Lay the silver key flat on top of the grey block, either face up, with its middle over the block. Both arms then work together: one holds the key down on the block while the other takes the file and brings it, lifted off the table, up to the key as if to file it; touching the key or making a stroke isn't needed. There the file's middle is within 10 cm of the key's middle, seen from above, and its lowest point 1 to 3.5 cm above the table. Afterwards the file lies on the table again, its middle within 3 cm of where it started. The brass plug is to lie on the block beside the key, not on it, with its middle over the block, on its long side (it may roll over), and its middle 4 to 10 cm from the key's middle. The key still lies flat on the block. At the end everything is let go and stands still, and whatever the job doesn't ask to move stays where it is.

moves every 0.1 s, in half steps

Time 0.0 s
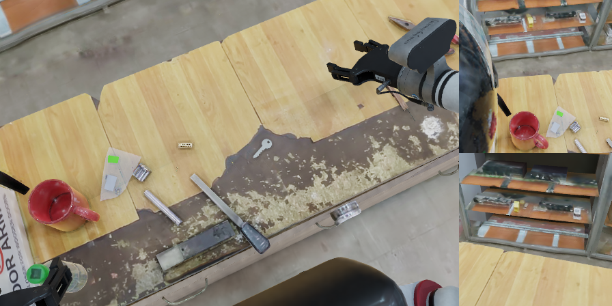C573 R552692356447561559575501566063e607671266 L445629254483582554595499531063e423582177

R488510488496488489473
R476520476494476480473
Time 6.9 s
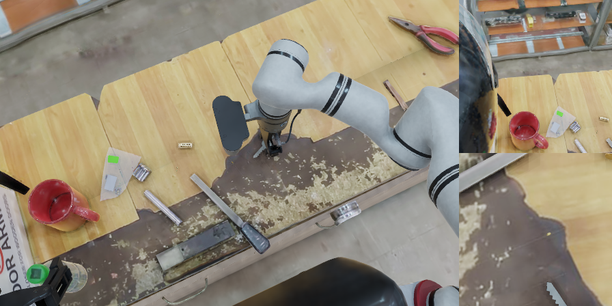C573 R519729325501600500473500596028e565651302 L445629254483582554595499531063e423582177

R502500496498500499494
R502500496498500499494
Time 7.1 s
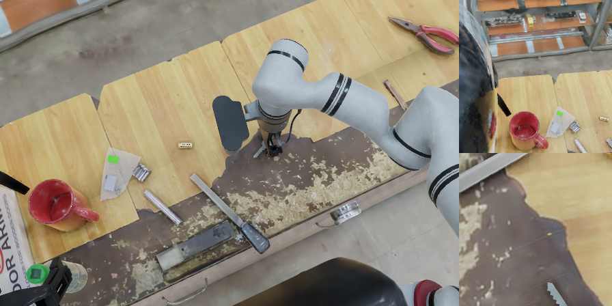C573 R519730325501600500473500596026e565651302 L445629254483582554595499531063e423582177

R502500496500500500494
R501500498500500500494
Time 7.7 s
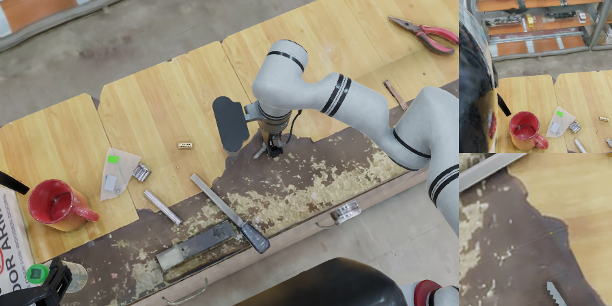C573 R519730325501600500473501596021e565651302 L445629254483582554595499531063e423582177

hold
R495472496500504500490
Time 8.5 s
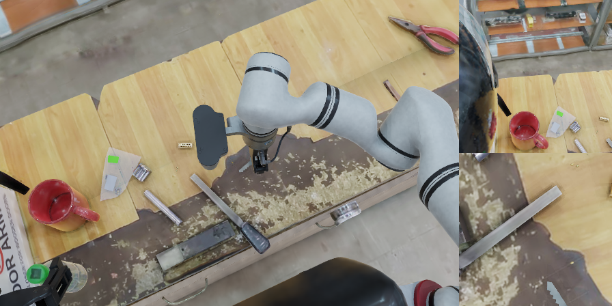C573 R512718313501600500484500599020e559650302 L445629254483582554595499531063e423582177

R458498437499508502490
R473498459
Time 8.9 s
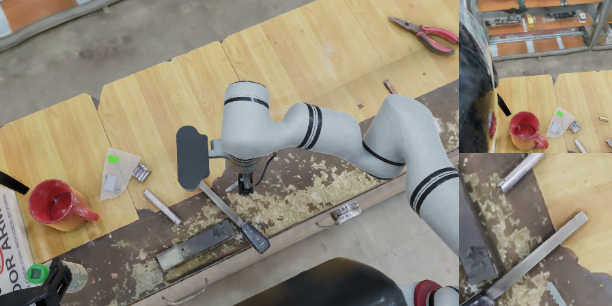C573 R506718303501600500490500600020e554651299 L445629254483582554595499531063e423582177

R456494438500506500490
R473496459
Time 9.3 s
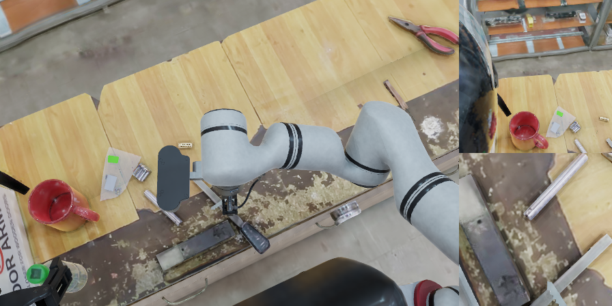C573 R499717292501600500497500600020e547650296 L445629254483582554595499531063e423582177

R457498434499508502490e462480487
R471496458
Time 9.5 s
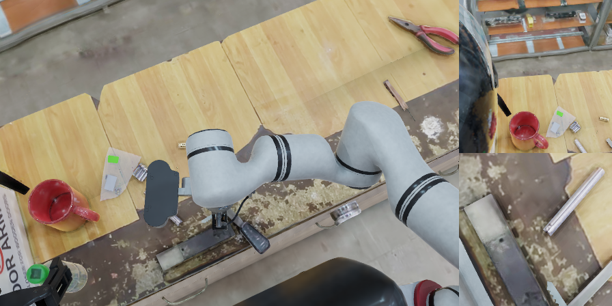C573 R495717286500600499499501600020e543648295 L445629254483582554595499531063e423582177

R474502462500504500490
R473506457502510501490
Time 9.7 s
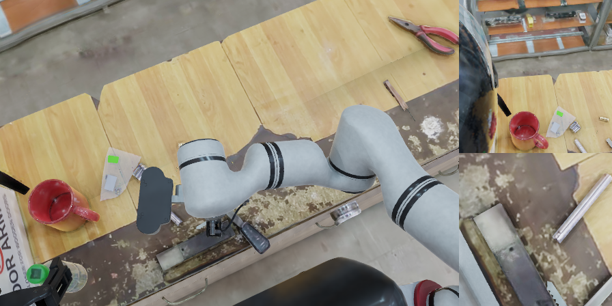C573 R492717283500600500503500600020e541647293 L445629254483582554595499531063e423582177

R470506451500506500490e469482486
R475506462500504500490e474474495
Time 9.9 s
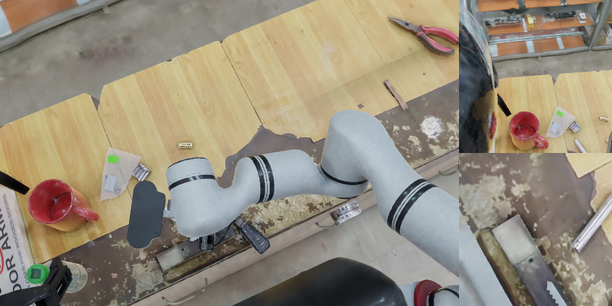C573 R490718279501600499505500600020e538647291 L445629254483582554595499531063e423582177

R481500478
R490508489
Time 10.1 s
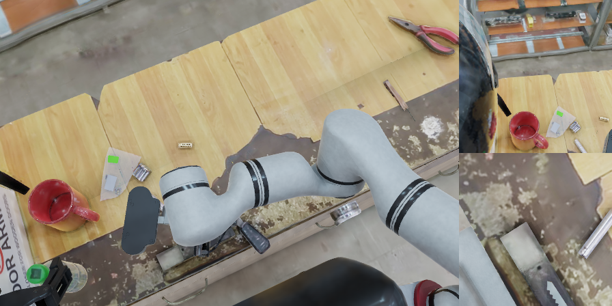C573 R488718276500600500506500600020e537645291 L445629254483582554595499531063e423582177

R493516490500502500490
R494518493e497488503
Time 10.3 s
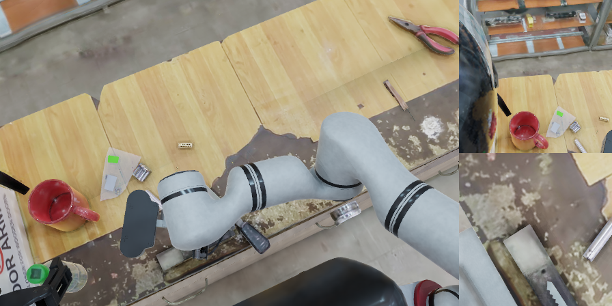C573 R488720275500600500506500600020e536645291 L445629254483582554595499531063e423582177

R496516494e497484507
R496510500
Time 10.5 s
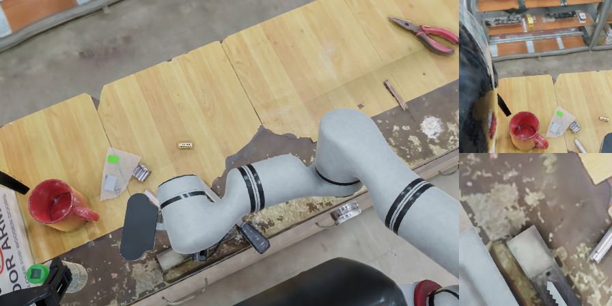C573 R487722274500600500507500600020e536644291 L445629254483582554595499531063e423582177

R496510500
R497512497500502500490
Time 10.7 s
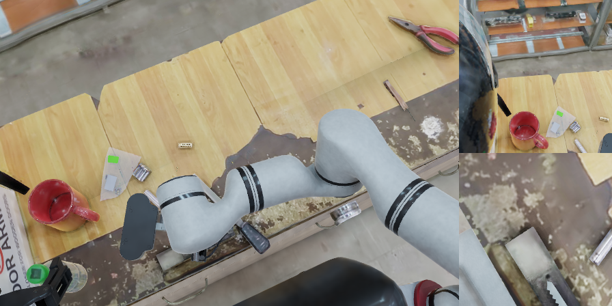C573 R487723274500600500507500600020e536644291 L445629254483582554595499531063e423582177

R496512494e495486502
R499506497e496484505
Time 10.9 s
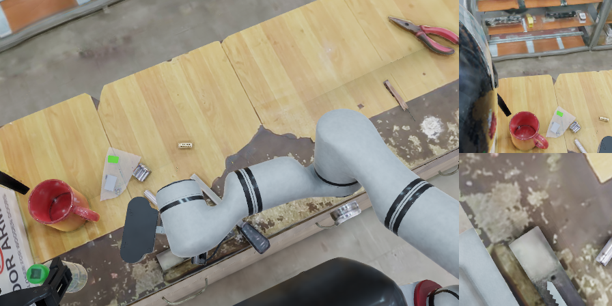C573 R487724273500600499507501600020e535643291 L445629254483582554595499531063e423582177

R497498503
R498498504
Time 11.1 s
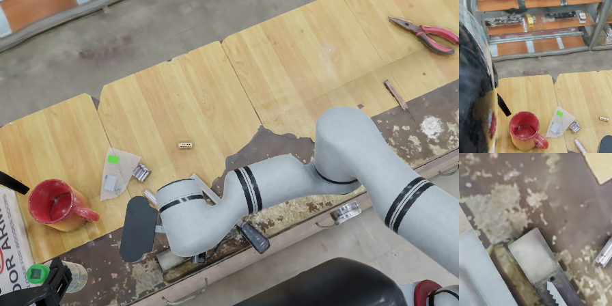C573 R487724274500600499507500600020e535642291 L445629254483582554595499531063e423582177

hold
hold
R499494502500502500514
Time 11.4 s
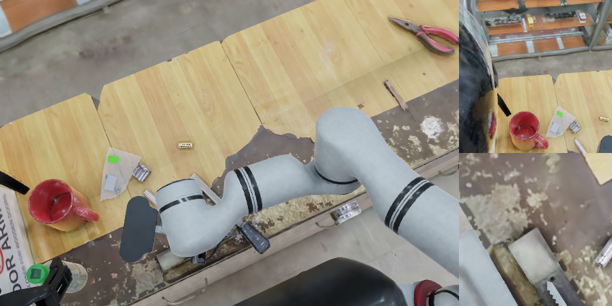C573 R487724274500600500507500600021e535642291 L445629254483582554595499531063e423582177

R499488502500502500508
R504478502502506501505
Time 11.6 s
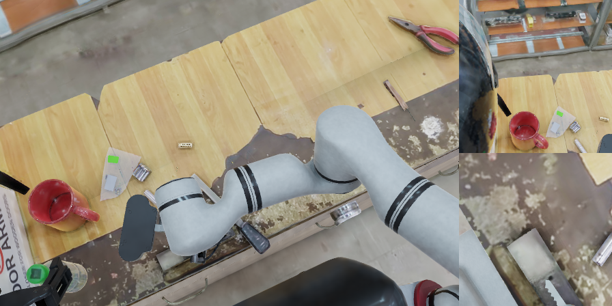C573 R487722274500600500509500600029e535642292 L445629254483582554595499531063e423582177

R510470502501512503500
R523476506503524503500e522482528
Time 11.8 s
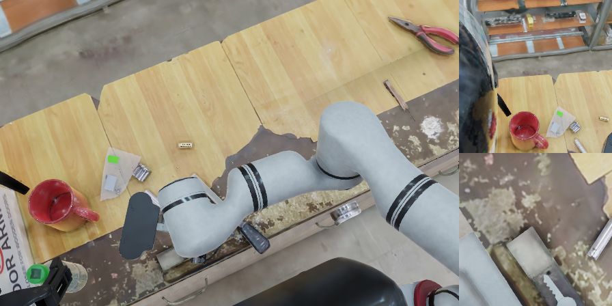C573 R488719274499600500515500599028e537641293 L445629254483582554595499531063e423582177

R536484512503532503500e533488533
R544494514502532505500
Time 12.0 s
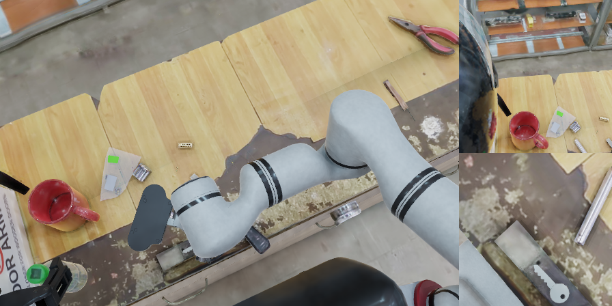C573 R492718274497600501527499596028e540640297 L445629254483582554595499531063e423582177

R546502514502534505500
R546506514503534503500
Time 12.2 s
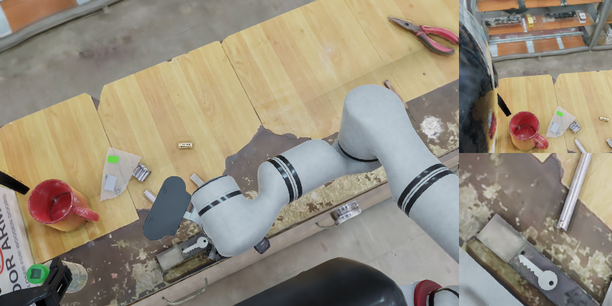C573 R496718275496600502539499592028e544642299 L445629254483582554595499531063e423582177

R544508514503534503500
R541508512503532503500
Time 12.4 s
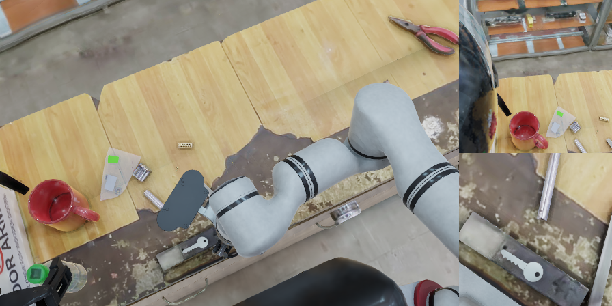C573 R500719276495600504548499588028e547643300 L445629254483582554595499531063e423582177

R535508509501526503500
R527506508501520503500
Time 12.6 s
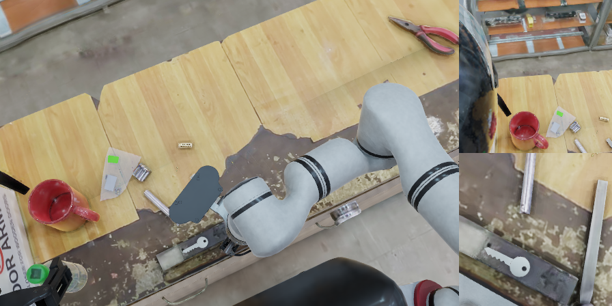C573 R504720277494600505558500582028e551645301 L445629254483582554595499531063e423582177

R517504506502512501500
R514502504502510501500
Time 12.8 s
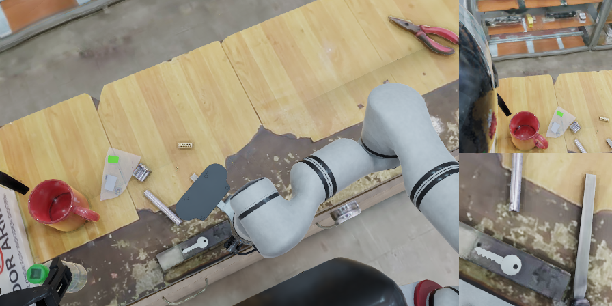C573 R505720277494600505561500579028e553646301 L445629254483582554595499531063e423582177

R514502504501510503500
R515504505502510501500
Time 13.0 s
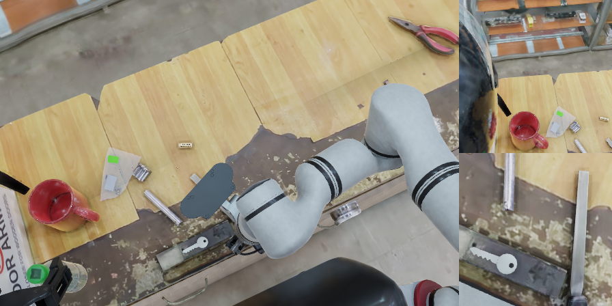C573 R507720278493600506564500577028e554647301 L445629254483582554595499531063e423582177

R515504507502512501500
R514504504502510501500
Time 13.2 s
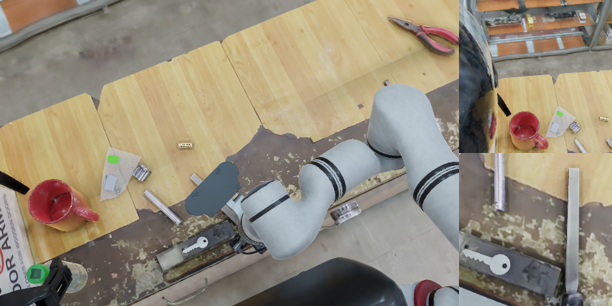C573 R508720278493600507567500574028e555648301 L445629254483582554595499531063e423582177

R515504505500510500500
R512502503500506500500
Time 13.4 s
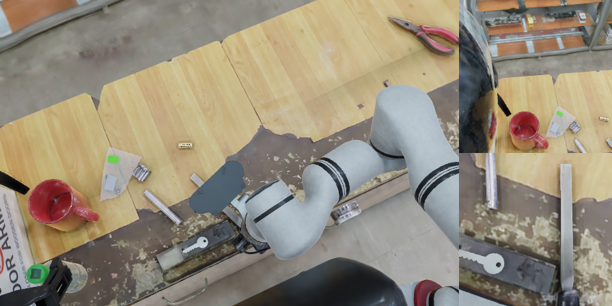C573 R509721278493600507570500572028e556648301 L445629254483582554595499531063e423582177

R505500502
hold
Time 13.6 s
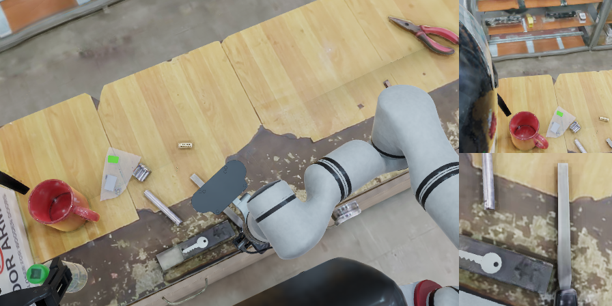C573 R509721278493600507570500572028e557648302 L445629254483582554595499531063e423582177

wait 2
L502500501e502498501
L506502507498498499500e509490500
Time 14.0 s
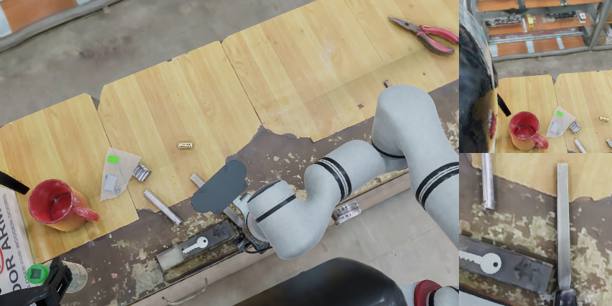C573 R509721278493600507570500571028e557648302 L445629254483582554595500531063e424581177

L513506515497496497500e517478501
L519510522495494496500e525468503
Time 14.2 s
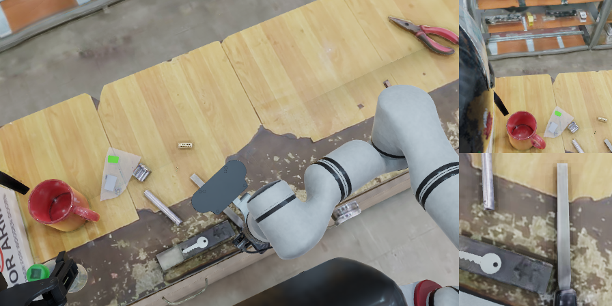C573 R509721278493600507570500571028e557648302 L446629256483583553595499532063e425579178

L522516528494494495500e533460509
L525526536492494494500e538454517
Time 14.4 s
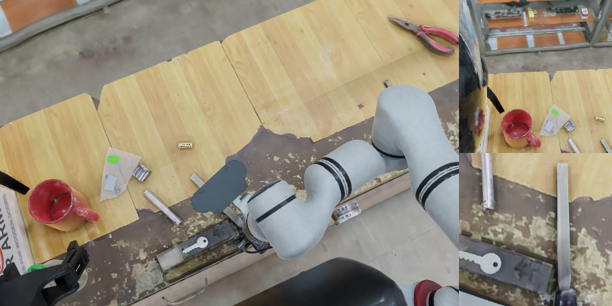C573 R509721278493600507570500571028e557648302 L449631259483585551594498535063e429574179

L529536542491492491500e542450528
L534548546490490489500e546448543
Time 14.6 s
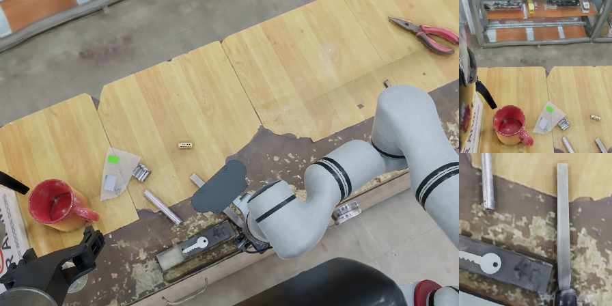C573 R509721278493600507570500571028e557648302 L453635264485587548593495537063e434569182

L537562550488490488500e549448557
L536576552484490486500e547454574
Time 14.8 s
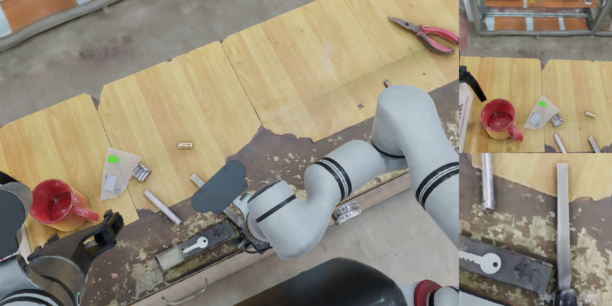C573 R509721278493600507570500571028e557648302 L457641269488589544591493541063e438564188

L537590550483490484500e543462588
L538606546483488479500e538476601
